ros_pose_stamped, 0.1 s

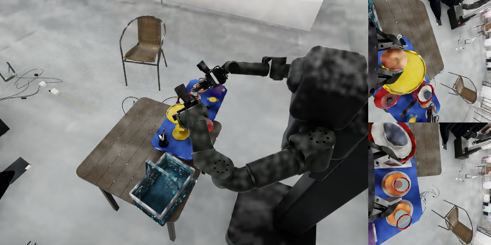R 603 -326 243, 70 -12 -71, -17 -98 0, 75. L 562 47 361, 59 -31 -74, -47 -88 0, 47. Camera 228 750 1192, 26 -60 -75, -92 -39 0
right_pose: {position: {x: 0.6031, y: -0.3256, z: 0.2434}, orientation: {x: 0.920, y: -0.081, z: 0.382, w: 0.033}}
right_gripper: {position: 0.0749}
left_pose: {position: {x: 0.5622, y: 0.0475, z: 0.3605}, orientation: {x: 0.905, y: -0.227, z: 0.349, w: 0.085}}
left_gripper: {position: 0.0469}

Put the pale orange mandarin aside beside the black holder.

right_pose: {position: {x: 0.5954, y: -0.3025, z: 0.2601}, orientation: {x: 0.926, y: -0.044, z: 0.374, w: 0.020}}
right_gripper: {position: 0.0762}
left_pose: {position: {x: 0.5470, y: 0.0777, z: 0.3548}, orientation: {x: 0.905, y: -0.227, z: 0.349, w: 0.087}}
left_gripper: {position: 0.0008}
